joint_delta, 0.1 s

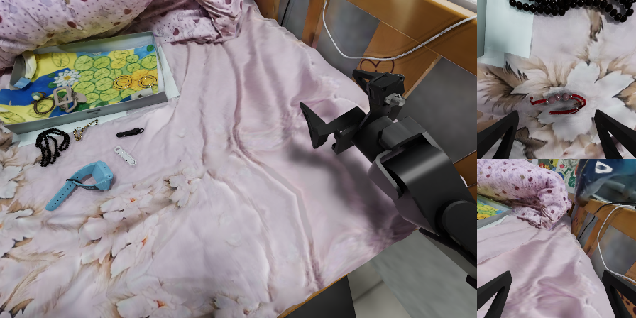R joints -6 39 36 -131 -9 -18 29, 492 -131 140, 91 42 -5, 41 -85 33, 99. L joints 91 -83 -113 76 71 -56 -60, 413 546 36, -8 -2 -100, -79 -61 8, 83. Torso joints 220. Base. Camera 218 27 401, 48 0 -87, 0 -100 0

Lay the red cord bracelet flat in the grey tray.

L498500499502500500500501 B500500500
